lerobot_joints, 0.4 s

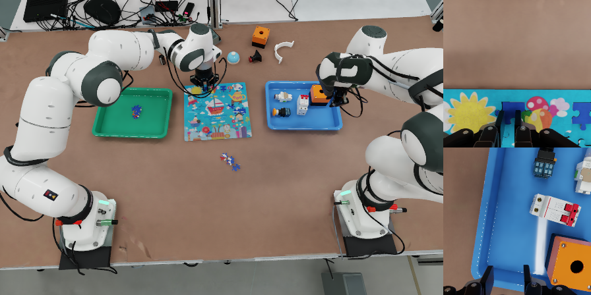R joints -36 -24 52 -157 30 137 -107, 370 -449 152, 0 0 -100, 99 14 0, 36. L joints -30 52 -14 -81 15 131 -50, 559 68 20, 0 0 -100, 2 -100 0, 15. Camera -233 9 1076, 41 0 -91, -4 -100 -1
{"right_j1.pos": -36.4, "right_j2.pos": -24.1, "right_j3.pos": 52.1, "right_j4.pos": -157.1, "right_j5.pos": 29.7, "right_j6.pos": 137.4, "right_j7.pos": -107.1, "right_grip.pos": 40, "left_j1.pos": -29.6, "left_j2.pos": 52.2, "left_j3.pos": -13.8, "left_j4.pos": -81.0, "left_j5.pos": 15.3, "left_j6.pos": 131.1, "left_j7.pos": -49.7, "left_grip.pos": 17}

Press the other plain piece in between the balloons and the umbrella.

{"right_j1.pos": -36.4, "right_j2.pos": -24.1, "right_j3.pos": 52.1, "right_j4.pos": -157.1, "right_j5.pos": 29.7, "right_j6.pos": 137.4, "right_j7.pos": -107.1, "right_grip.pos": 40, "left_j1.pos": -21.8, "left_j2.pos": 36.9, "left_j3.pos": -16.7, "left_j4.pos": -100.7, "left_j5.pos": 14.9, "left_j6.pos": 134.9, "left_j7.pos": -39.1, "left_grip.pos": 38}
